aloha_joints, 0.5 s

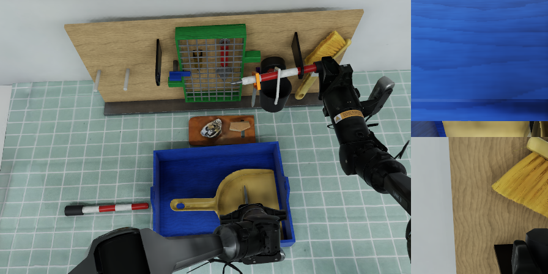R joints 6 97 -47 0 -41 90, 482 -245 240, 99 13 -9, -9 -1 -100, 24. L joints -73 123 -83 33 51 85, 227 -79 24, 42 3 -91, -7 100 0, 5. Camera 12 -9 858, 45 3 -89, 0 -100 -4
[-1.270, 2.154, -1.448, 0.569, 0.889, 1.477, 0.05, 0.104, 1.686, -0.815, 0.001, -0.720, 1.574, 0.24]

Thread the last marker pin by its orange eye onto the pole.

[-1.219, 2.016, -1.569, 0.407, 1.067, 1.616, 0.00, 0.104, 1.686, -0.815, 0.001, -0.720, 1.574, 0.00]
